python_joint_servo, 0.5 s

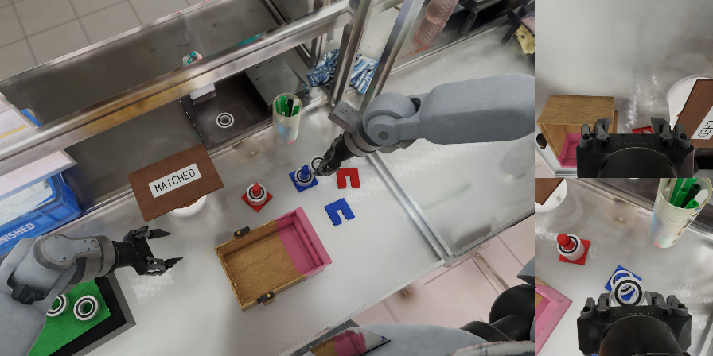R joints 43 36 -109 108 107 -35 11, 459 -216 105, 26 23 -94, 57 -82 -5, 52. L joints -17 -15 79 -104 138 -14 -47, 406 193 131, 7 -58 -81, 100 10 1, 64. Camera 129 85 988, 37 -17 -91, -42 -91 0
right.servo_j([0.753, 0.631, -1.898, 1.893, 1.868, -0.605, 0.197])
right.gripper.move(0.052)
left.servo_j([-0.303, -0.254, 1.377, -1.823, 2.414, -0.246, -0.819])
left.gripper.move(0.064)

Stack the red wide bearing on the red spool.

right.servo_j([0.756, 0.820, -1.838, 2.035, 2.629, -0.252, 0.854])
right.gripper.move(0.040)
left.servo_j([-0.365, -0.062, 1.376, -1.654, 2.560, -0.010, -1.131])
